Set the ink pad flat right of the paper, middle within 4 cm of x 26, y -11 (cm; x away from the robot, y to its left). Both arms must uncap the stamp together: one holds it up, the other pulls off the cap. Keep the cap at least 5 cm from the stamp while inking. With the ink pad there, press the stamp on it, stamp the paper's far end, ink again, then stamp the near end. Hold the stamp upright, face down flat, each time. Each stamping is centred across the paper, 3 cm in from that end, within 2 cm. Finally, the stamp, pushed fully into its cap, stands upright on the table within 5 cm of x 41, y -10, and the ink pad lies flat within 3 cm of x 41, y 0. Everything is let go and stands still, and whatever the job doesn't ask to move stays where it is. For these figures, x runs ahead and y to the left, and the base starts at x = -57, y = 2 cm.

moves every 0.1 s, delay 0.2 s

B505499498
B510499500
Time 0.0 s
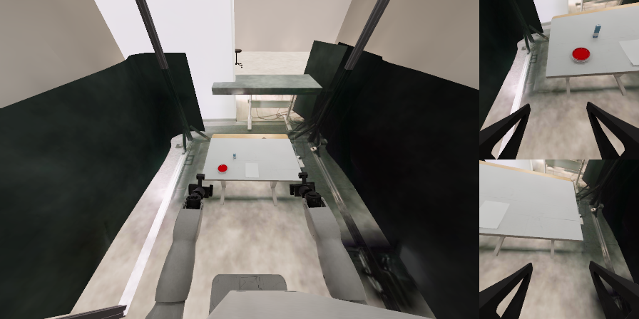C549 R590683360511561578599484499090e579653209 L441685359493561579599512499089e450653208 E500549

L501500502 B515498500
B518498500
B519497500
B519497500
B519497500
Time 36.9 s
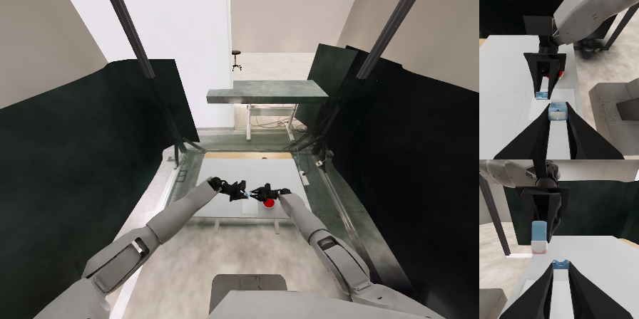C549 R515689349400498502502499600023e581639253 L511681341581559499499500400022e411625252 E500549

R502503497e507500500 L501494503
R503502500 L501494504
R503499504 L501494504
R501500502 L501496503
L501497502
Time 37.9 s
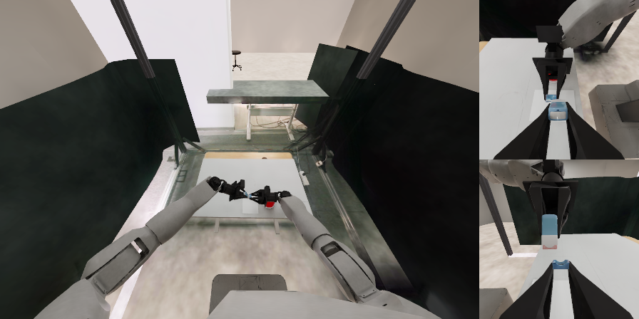C549 R515691345400500502502501600023e584640249 L511680341582558499499499400022e411625252 E500549

R499500497
R497498495
R496498492
R496502490
R499504491
R500504495
R500503498
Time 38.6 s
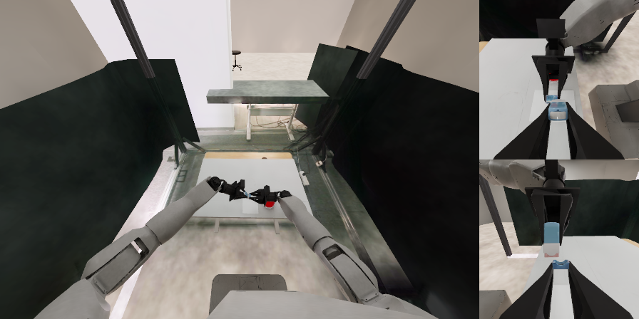C549 R514689344400499503503500600023e585641247 L511680341582558499499499400022e411625252 E500549

R500503499
R499503499
R499502499
R499502499
R500502499
hold
R497499499
R495498497
R494496496
R496498494
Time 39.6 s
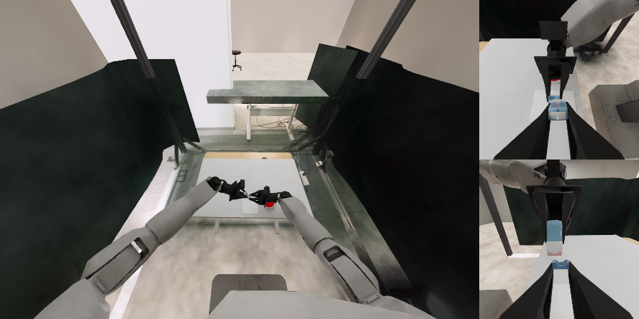C549 R514689343400499503503500600023e585641246 L511680341582558499499499400022e411625252 E500549

R497499494
R498498495
R497496496
R496495496
R496493496
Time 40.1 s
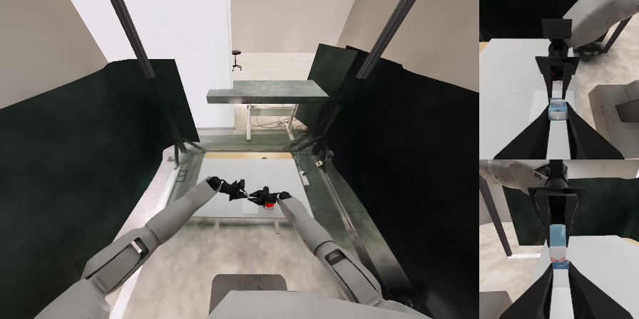C549 R513688342400500504504501600023e586642243 L512680341582557498499499400022e411625252 E500549

R495492496
R496495497
R497498498
R498499498
R498499498
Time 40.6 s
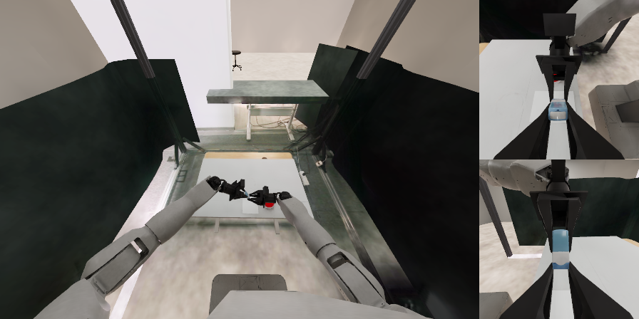C549 R512685341400501504504501600023e587643241 L512679341582557498498499400022e411625252 E500549

R498499498
R498499498
R498499498
R499499499
R499499499
R499500499
hold
R499500499501499500540
R500499499500499500540
R514500500500500500540
R531502504499502499540
R539508503499512492526
R543514501498521484512
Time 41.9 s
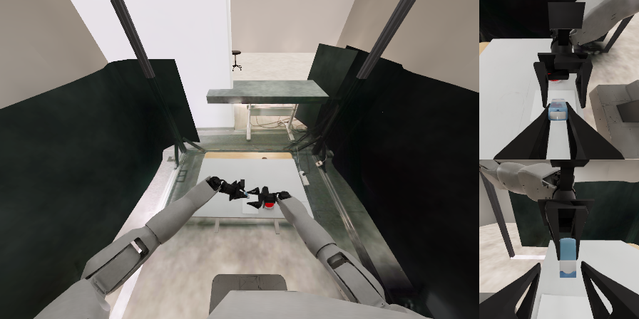C549 R512683339400498500500499600070e588643240 L511680342582558499499500400022e411625252 E500549

R536520491496522482500 L510504511500495503490
R524520487495515487500 L510504511500495503490
R521519489495517486500 L518503517501493503490
R523518495494523483500 L528507528500487507490
R527512493493526482500 L537511539499481511490
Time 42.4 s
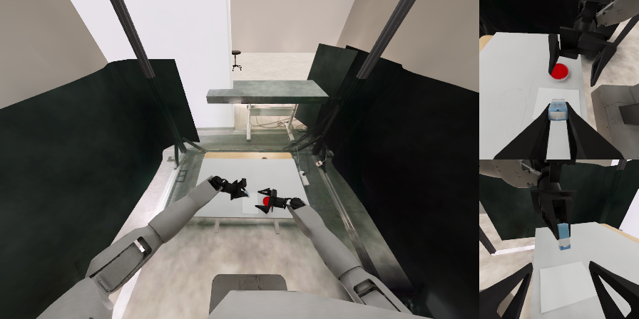C549 R526687339406518528529501596089e601644222 L513682345579561504505499400022e414626254 E500549

R531519490490526482500 L545510541498481510490
R529522487488526483500 L547508539497483508490
R518515492492515490500 L532503525498490505490
R516512493492515491500 L530504527498489506490
R526513499489523487500 L530510536496483509490
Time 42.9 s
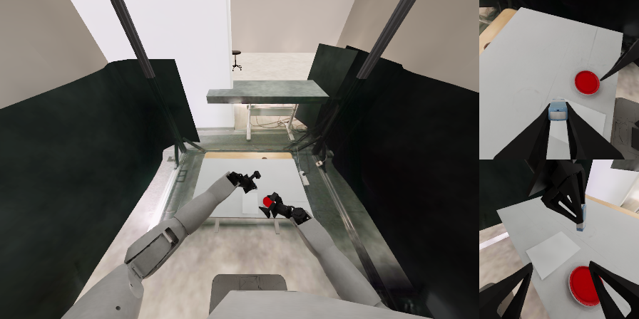C549 R536692336433548557565501576089e602644203 L529688362563574523535499406022e433630262 E500549

R529511497486527487500 L534516547494478512490e576497526
R523516489484526489500 L551513545493479510490e592490530
R521516490484525491500 L550522538494482508490e589485528
R522515492484525492500 L542534533495484507490e586480527
R518518501488519494500 L528541522496489505490e569481520
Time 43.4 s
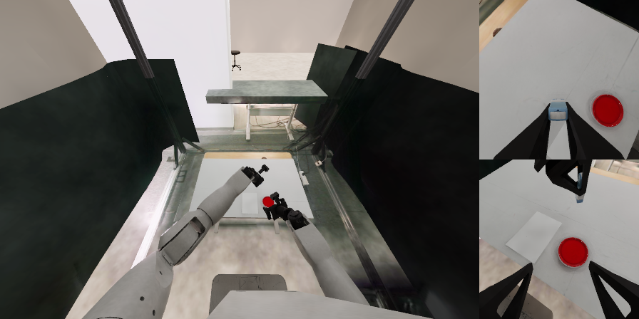C549 R546696333467571563589501545089e591646195 L539694377546583531557500418022e455630269 E500549

R509522509492513497500 L520542511497494503490e553484515
R505522514496507498500 L512530503e531490509
R507521514498503497500 L506514499
R509514508499501497500 L503505501
R510508503499501497500 L497508501
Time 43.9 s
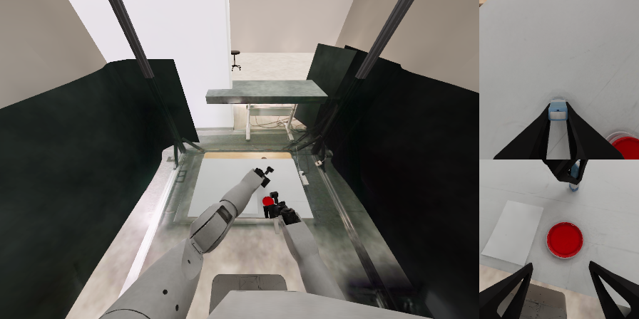C549 R549704335484581556597503524089e573649197 L548709382537587532566499425022e478624276 E500549

R511505500499501497500 L496507499
R510505500500501497500 L496505499
R510505500500502497500 L498504499
R510505500499502497500 L499504499
R507505499 L498503499
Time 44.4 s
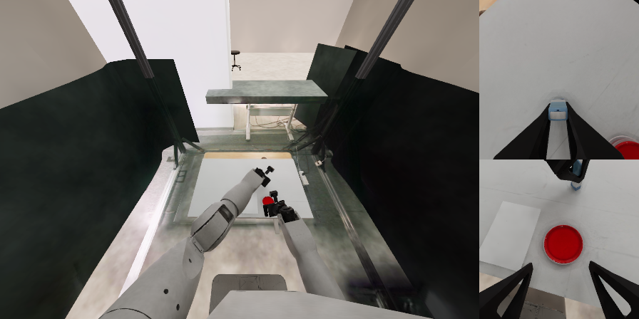C549 R549705337484581556597503523089e573649199 L548709384539586533566500424022e479623277 E500549

R505504499 L497504499
R502502500 L499503499
R502502500 L499503499
R501502500 L499503499
R501502500 L499503499
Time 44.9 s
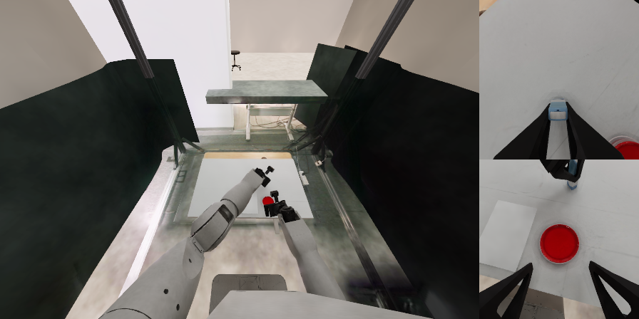C549 R551706337486582556597501522089e573649199 L548709384538586533566500424022e479623277 E500549

L499503500
L499503499
L499502500
L499502500
L499502500
L499502500500500500527
L499502500500500500527
L499502500500500500522
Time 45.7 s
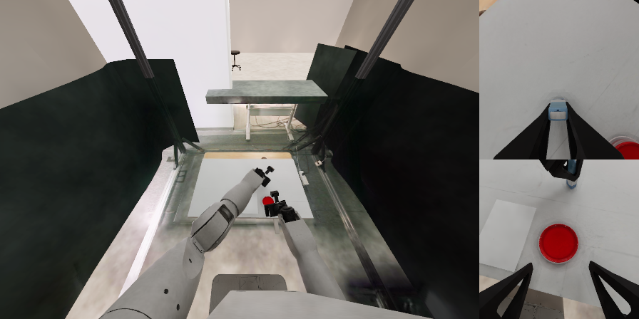C549 R551706337487582556597501522089e573649199 L548709384538586533566500425024e479623277 E500549

L503498500
L503496502
L502497502
L501498502
L496488497
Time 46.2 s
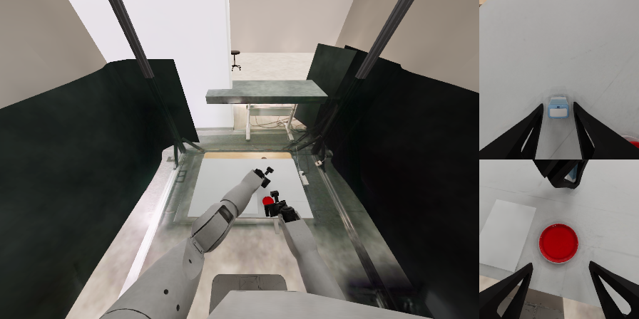C549 R551706337487582556597501522089e573649199 L547710383537587533566500425047e478624276 E500549

L491477492
R497506503 L485471489
R494511505 L480475487
R493513508 L480478487
R492508513 L485477488
